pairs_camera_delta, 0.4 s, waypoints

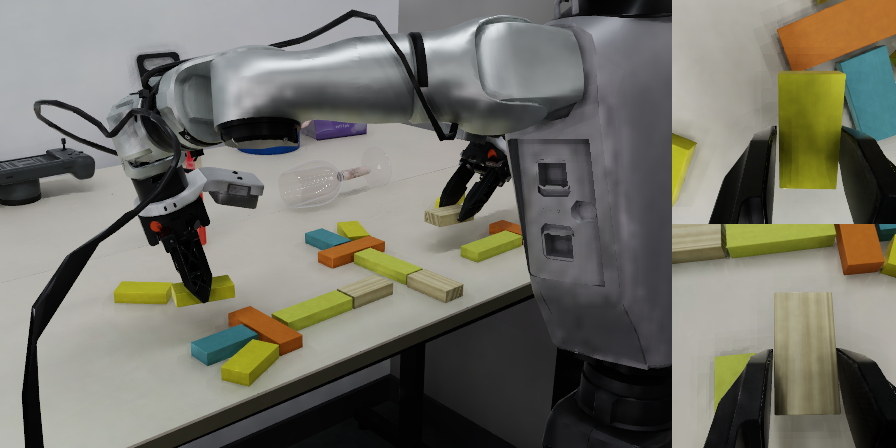R 153 -18 1046, -58 80 -17, -58 -25 78, 30. L -138 61 818, 25 89 39, 34 29 -89, 29. Camera 386, 0 -94 -34

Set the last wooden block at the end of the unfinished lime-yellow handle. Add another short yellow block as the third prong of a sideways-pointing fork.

R: position x=+2 y=+10 z=+2 rotation rx=+1.1 ry=-4.8 rz=-2.5 grip=-30 | L: position x=-3 y=+10 z=-4 rotation rx=+0.9 ry=+4.5 rz=+1.6 grip=-29
